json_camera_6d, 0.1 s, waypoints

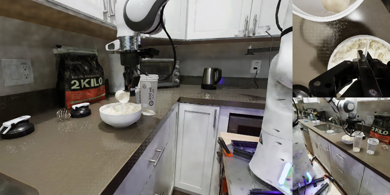R -58 -18 624, 4 96 27, 45 22 -86, 4. Camera 245, 0 -97 -23
{"arm": {"position": [-0.058, -0.018, 0.624], "rotation": [0.891, -0.153, 0.429, 0.453, 0.221, -0.864], "gripper": 0.004}}

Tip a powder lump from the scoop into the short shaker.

{"arm": {"position": [-0.066, 0.005, 0.622], "rotation": [0.890, -0.141, 0.433, 0.454, 0.206, -0.867], "gripper": 0.000}}
